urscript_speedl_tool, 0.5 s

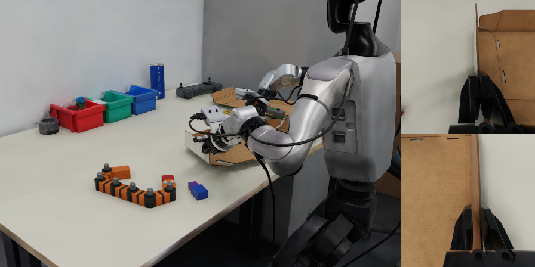R 132 441 1229, -56 77 -31, -47 1 88, 11. L 15 429 1018, -38 59 71, 88 0 48, 2. Camera 478, 0 35 94, 100 0 0

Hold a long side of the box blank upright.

speedl(in_tool([0.004, 0.003, -0.003, 0.01, 0.01, 0.00]), a=5) # right
rq_move(255) # right
speedl(in_tool([0.003, -0.001, -0.002, 0.01, 0.00, 0.00]), a=5) # left
rq_move(255) # left
